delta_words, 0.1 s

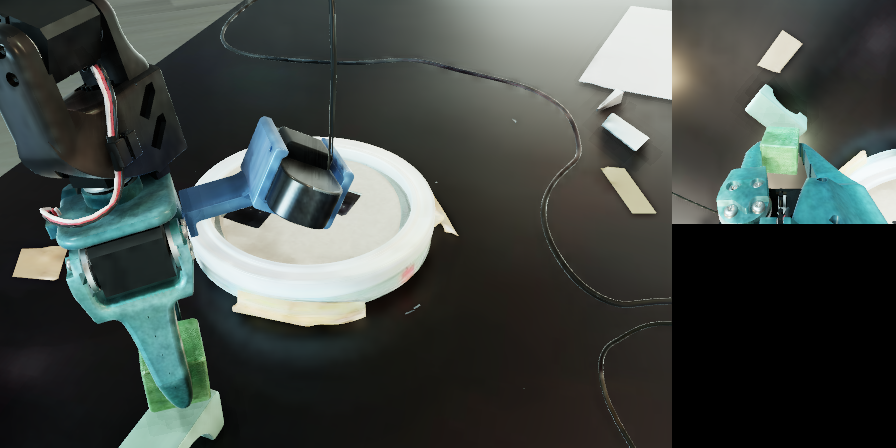R -78 245 219, 16 98 -10, -29 14 95, 30. Camera 306, 0 60 80, 100 1 0

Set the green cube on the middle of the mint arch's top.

R left 12 up 2 near 10 cw 3 close 30
